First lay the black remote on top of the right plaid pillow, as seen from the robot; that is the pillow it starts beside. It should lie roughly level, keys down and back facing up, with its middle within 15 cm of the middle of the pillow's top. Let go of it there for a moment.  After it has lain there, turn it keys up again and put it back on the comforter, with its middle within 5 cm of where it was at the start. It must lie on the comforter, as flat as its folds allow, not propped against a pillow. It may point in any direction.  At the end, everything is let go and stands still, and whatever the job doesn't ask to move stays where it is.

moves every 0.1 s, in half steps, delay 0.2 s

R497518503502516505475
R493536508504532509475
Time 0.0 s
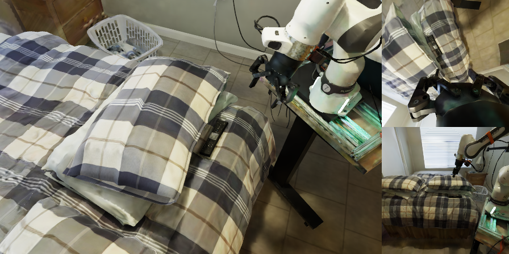C553 R551666398472596493560512421089e663568466

R488552512507546515478
R482562515506552519488
R481564515506554519500
R479562516506554519500
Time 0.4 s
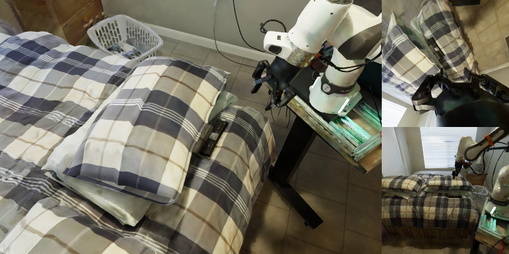C553 R550671399468595501545516412064e663567461

R478560514506554519500
R477560513505556520500
R479560512505556520500
R478560510504556518500
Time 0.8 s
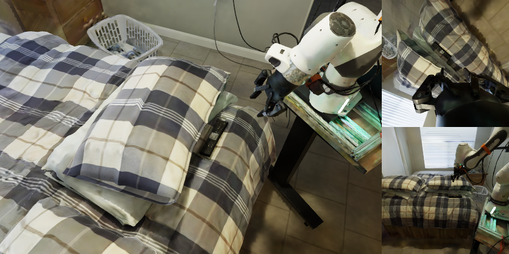C553 R549680401462591514518523404064e660566450

R477558506504554518500
R473556504502554519500
R472556502503554516500
R475558503503556516500
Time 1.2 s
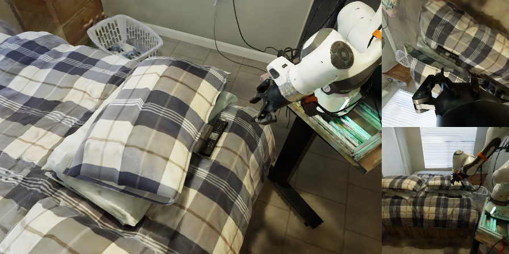C553 R548689404459587528489526404064e654566440

R475556503505558515500
R476558500502558514500
R474558496502558514500
R475562494500558513500
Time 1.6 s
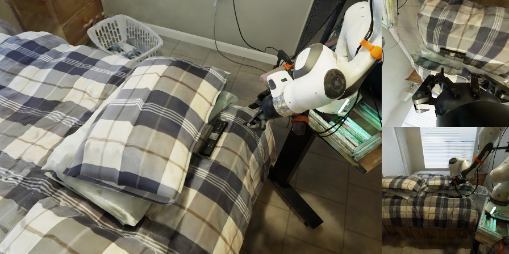C553 R546698407460581543461527412064e639565436

R476566491499558512500
R478572490497558512500
R481576491499558512500
R484578494501558511500
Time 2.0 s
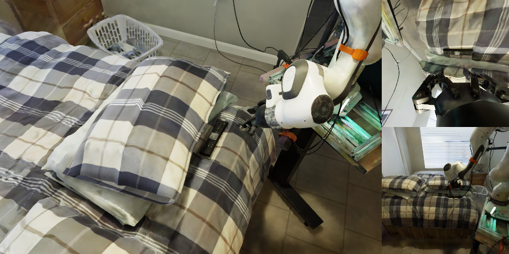C553 R544705409466577555436524427064e615568440

R485576496503558512500
R484572499507558515500
R480570500507556516500
R477568504507556516500
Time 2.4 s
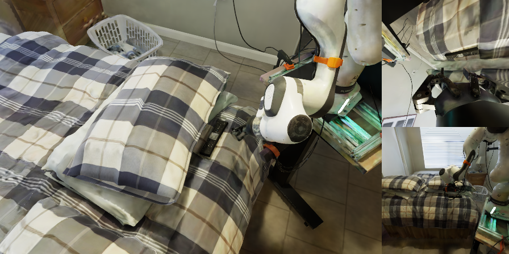C553 R543715410479575563417519448064e594577443

R474568510509554516500e427574461
R471568518509552516500e437570458
R468568530509550516500
R465566540508546514500
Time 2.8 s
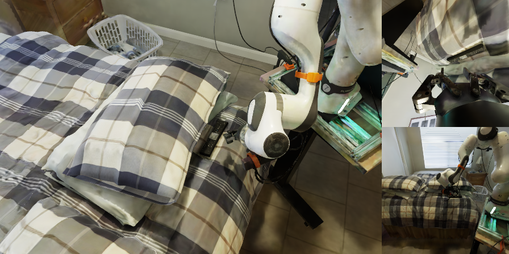C553 R540725413490572568405513472064e582587440

R472546530507534510500
R468544536506530508500e478538471
R467540539506526508500e485532467
R465540538507524510500
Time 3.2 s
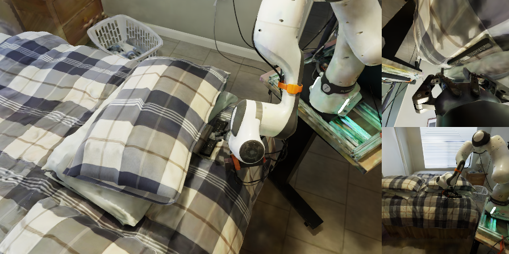C553 R535734419499570571401508490064e576595437

R473528519503516507500
R476526515501514506500
R479524512501514506500
R480524514501514506500e503512468
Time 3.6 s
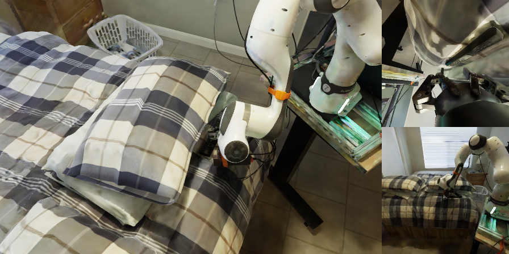C553 R531739425503567574400505499064e574598434

R480522514500512504500
R482520508500510504500
R485516505498508505500
R486516504498508505500e507506468
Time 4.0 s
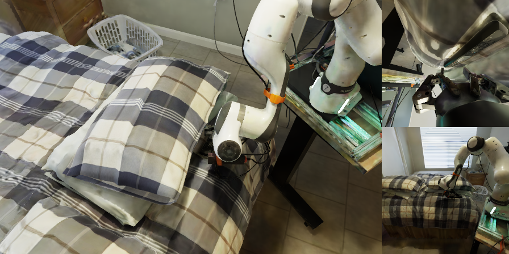C553 R529742429505567574400503504064e574600431

R486514504499508503500e509506463
R485512505500508504500
R482508504499506503500
R483506501
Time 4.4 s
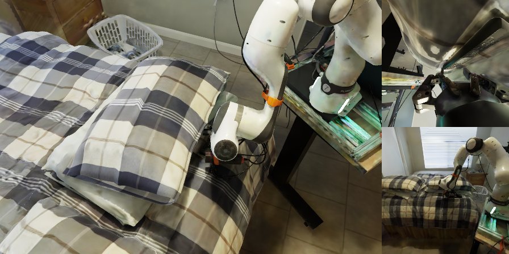C553 R529744430506567574400501507064e574601429

R485504500e505504482
R485504500e505502482
R485502500
R486498498
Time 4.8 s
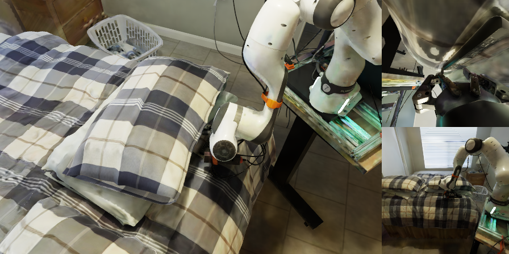C553 R528745431507567574400500509064e575601427

R490498498
R492500497
R495500498
R495500498
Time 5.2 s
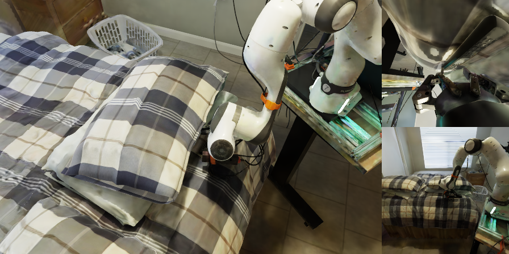C553 R527745431508567574400500510064e575601425

R497500497
hold
hold
hold
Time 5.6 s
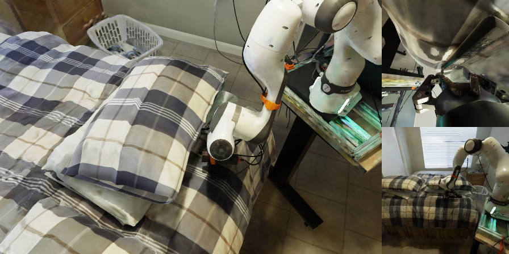C553 R527745431508567573400501509064e575601425

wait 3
R503504501
R507508501
R507512501
R507514501e511504471
R508518503e511508466
R508524503500500496500
R508530503498498495500
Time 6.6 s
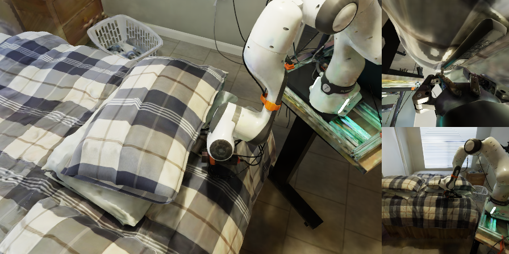C553 R526745430507568573400500509064e576601424

R509536505497500493500
R507532506497502493500e502518475
R508534507498502495500e503520468
R504530509
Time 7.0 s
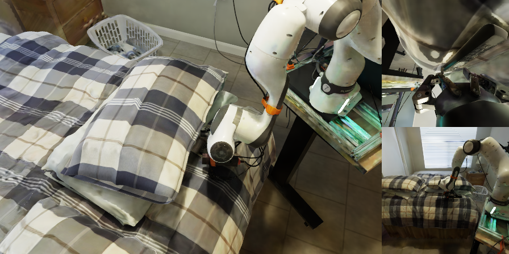C553 R527748429508568573400502508064e577603420

R508524507
R510528507
R510532507e505522472
R508530507e507522468
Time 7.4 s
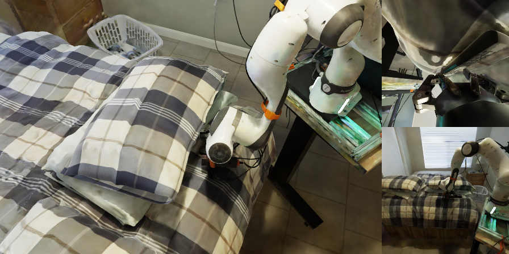C553 R526750430508568573400503508064e578604416

R509528509
R509528509
R509528509
R509528509
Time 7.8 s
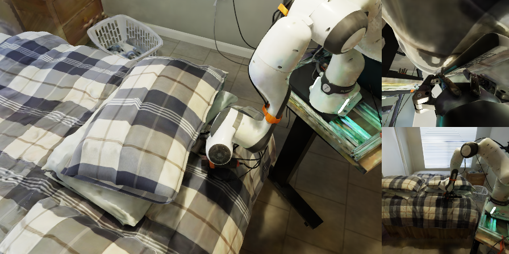C553 R526750430508568573400502508064e579605413

R509526509
R509526509
R509526509
R509526509
R507512501498506496500
R505498496498512496500
R507496497498514496500
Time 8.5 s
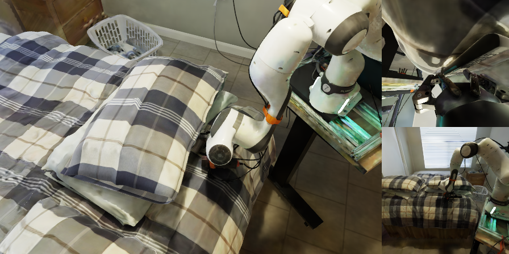C553 R526750430508568573400502509064e580605412

R510494502498516496500e508504488
R514496511501512497500e510504482
R516500521503508497500
R518506529504504498500
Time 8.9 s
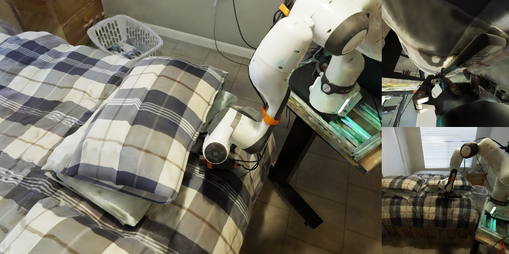C553 R526750428513570571401503515064e580605412

R522510534504504498500
R522510534503504497500e510504484
R525514539503504497500e511506482
R526516543503504497500
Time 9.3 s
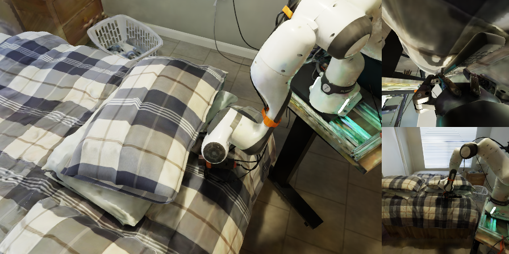C553 R526750428512569571401503515064e582606409

R527518545504504498500
R529520548503506497500
R530524552503506497500e503510488
R530524552503506497500e506512484
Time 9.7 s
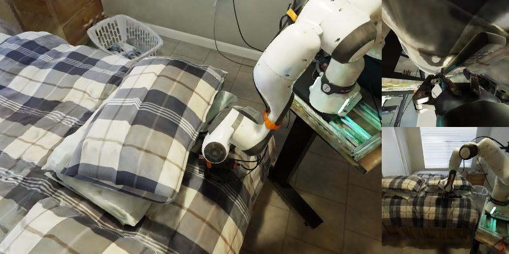C553 R526750429512569571401502514064e584606407

R530522550505506496500
R530522550505504496500
R529520548505506496500
R528520547504506494500
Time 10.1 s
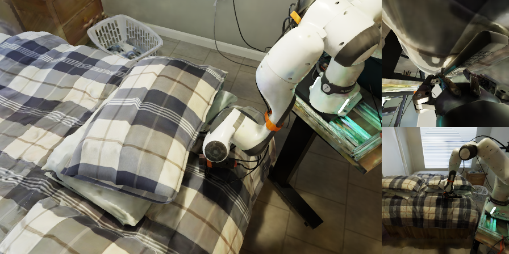C553 R527750429511569571401502514064e585606405

R528520547504506494500
R527518545504506494500
R527518545504506494500
R527518545505506496500
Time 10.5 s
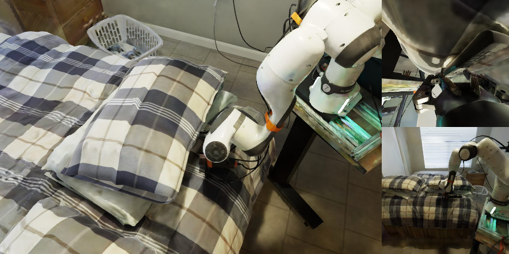C553 R527750429511569571401502514064e586606404

R517502523503502497500
R505486502504496498500
R509484505
R510482508
R513486514e518492487
R517490519e517492488
R518492520
R520498519
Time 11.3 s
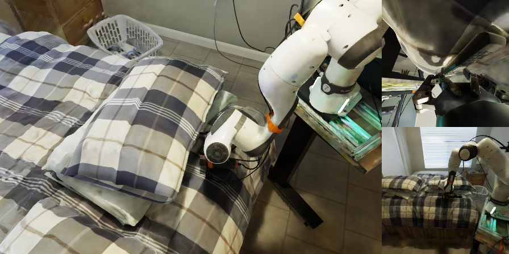C553 R526749428509569572401502511064e587606403

R523500520
R523502520
R523502520
R523502520
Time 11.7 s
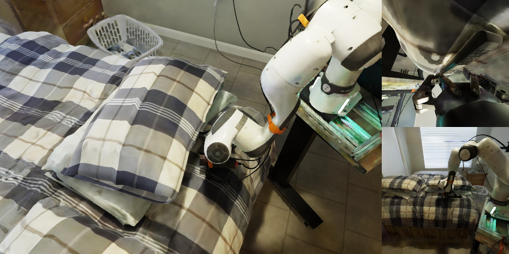C553 R525748428509569572401501510064e588606402

R522502519
R517500512
R511498504
R505498498
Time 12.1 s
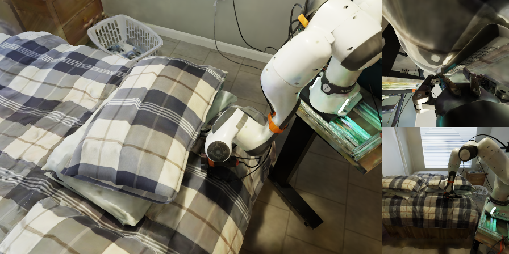C553 R528749431510568573401502512064e588606402

R504496494
R503498492
R503498492
R503498492
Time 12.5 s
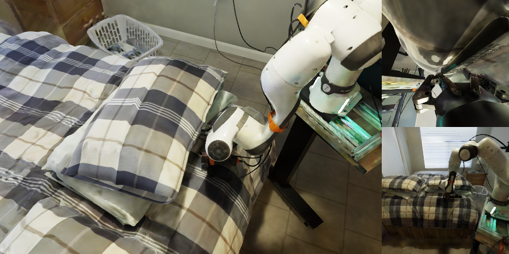C553 R528749432510568573401502512064e588606402

R504500494
R504500494
R503502497
R503502497
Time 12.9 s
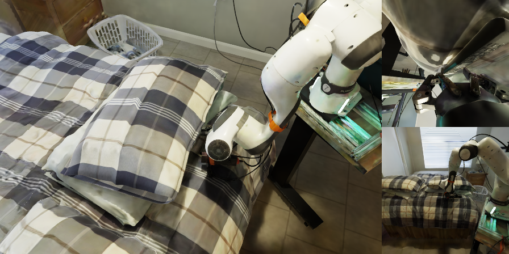C553 R528748431510568572401502512064e588605402

hold
hold
hold
R502506504
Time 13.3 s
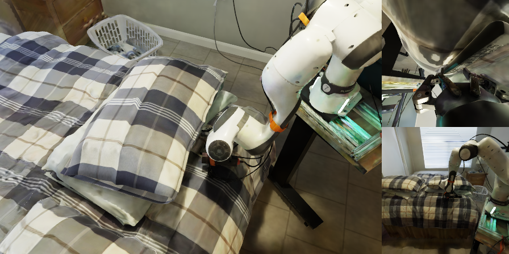C553 R528748431510568572401503512064e588605402

R502510508
R502516510
R502520510
R501524511e501520484
R503528512e502526479
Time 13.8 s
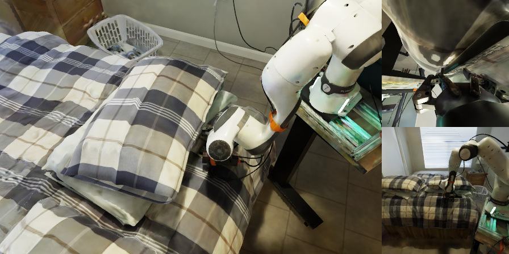C553 R529749431511568572401503512064e588605402

R503532512
R503532512
R504528509
R504526509
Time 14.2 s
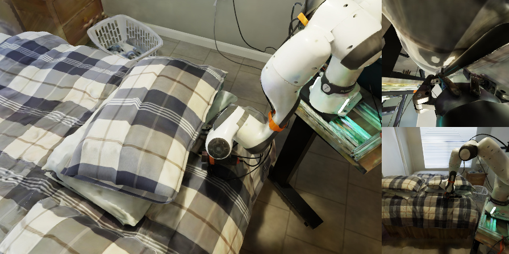C553 R529750432511569571401502514064e588606402

R506526508
R503524507
R503524507
R503524507
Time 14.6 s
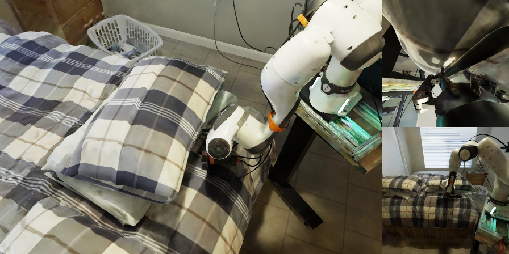C553 R529750432511569571401502513064e588606402

R503524507
R503522507
R503522507
R504522505
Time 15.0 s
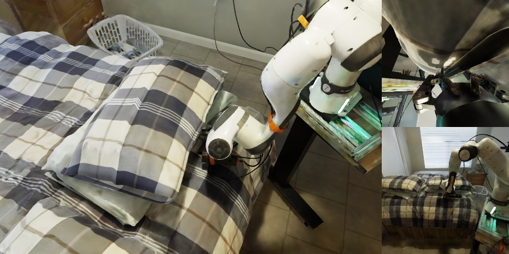C553 R529750433511569572401502513064e588606401

R504522505
R502504504
R501486502501494497500
R497480497501494497500
R490476493
R487476486e518496485
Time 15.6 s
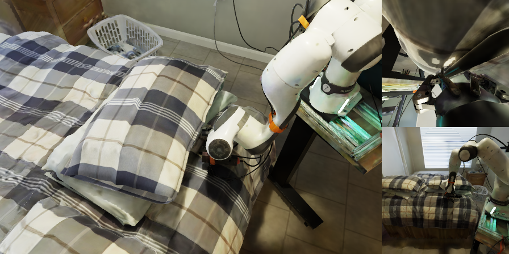C553 R529750433510569572401502512064e589606401

R484478483e515500484
R480480481
R478484481
R476488480
